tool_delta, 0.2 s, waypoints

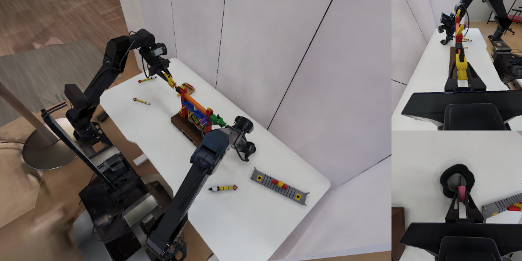R 239 868 484, 50 85 17, 74 -32 -59, 15. L -129 663 757, 63 27 -73, -75 0 -66, 21. Camera 900, 0 82 57, 100 0 0

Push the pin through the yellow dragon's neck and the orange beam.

R480508446515502502485 L499500501500500500479
